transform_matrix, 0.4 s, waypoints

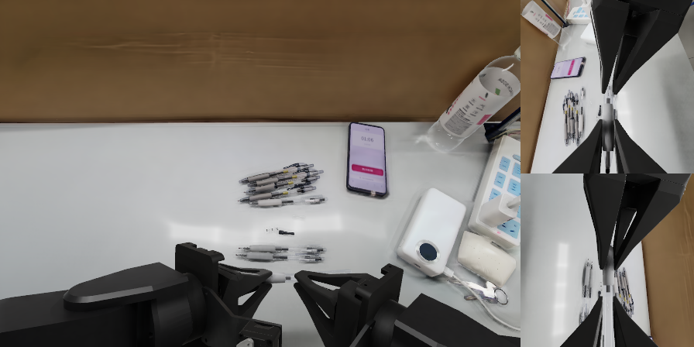R 433 33 138, 56 60 -57, 73 -3 69, 10. L 438 83 137, 30 -77 -57, -87 3 -49, 11. Camera 384 106 485, 48 -7 -87, -5 -100 5
right matrix: -0.395 0.727 0.562 0.433 0.798 -0.032 0.602 0.033 0.456 0.686 -0.567 0.138; gripper: 0.010
left matrix: -0.392 -0.871 0.295 0.438 -0.642 0.029 -0.766 0.083 0.659 -0.490 -0.571 0.137; gripper: 0.011

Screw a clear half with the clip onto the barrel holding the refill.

right matrix: -0.253 0.888 0.383 0.436 0.780 -0.047 0.624 0.035 0.572 0.457 -0.681 0.143; gripper: 0.003
left matrix: -0.512 -0.758 0.403 0.436 -0.639 0.023 -0.769 0.083 0.574 -0.651 -0.496 0.139; gripper: 0.005
